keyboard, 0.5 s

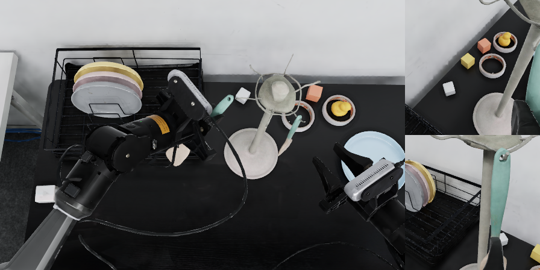R 231 685 188, -52 27 81, 84 -1 54, 42. L 17 653 259, 66 60 46, 57 0 -82, 17. Camera 1052, 0 95 32, 100 0 0

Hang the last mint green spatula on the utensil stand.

L> f1 s1 x17
